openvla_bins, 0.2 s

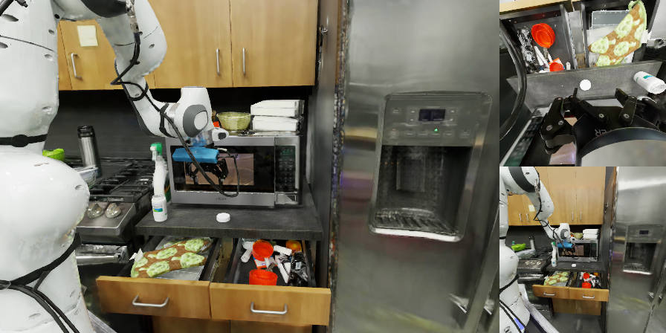R -143 71 973, 6 89 45, -98 -4 21, 87. Camera 498, -2 -96 -27

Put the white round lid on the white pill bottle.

132 138 139 128 124 127 255
